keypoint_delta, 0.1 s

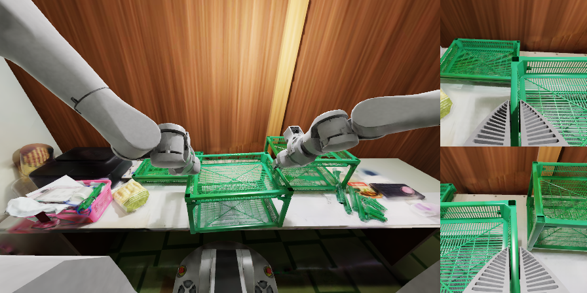R 250 408 530, -5 79 61, 100 0 8, 15. L -127 408 502, -6 75 66, 100 0 8, 15. Base. Camera 659, 0 50 87, 100 0 0

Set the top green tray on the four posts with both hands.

R500502500516501502486500500 L501503500485499499515499501 B500500500
